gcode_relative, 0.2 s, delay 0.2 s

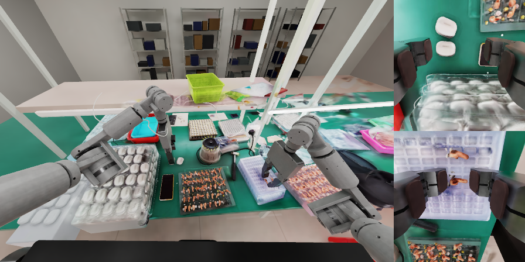R 458 -431 70, 0 0 -100, -99 -16 0, 46. L 601 167 136, 4 -5 -100, -100 -7 -4, 102. Base. Camera 60 -1 818, 76 1 -65, 1 -100 0

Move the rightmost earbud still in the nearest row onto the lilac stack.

T1 G91 G1 X-4.4 Y16.2 Z18.9 A-0.1 B-0.4 C-0.6 S46.2
T2 G91 G1 X0.0 Y0.0 Z0.0 A0.0 B0.0 C0.0 S101.4
M100 (base) 0.0 -0.1 -0.1
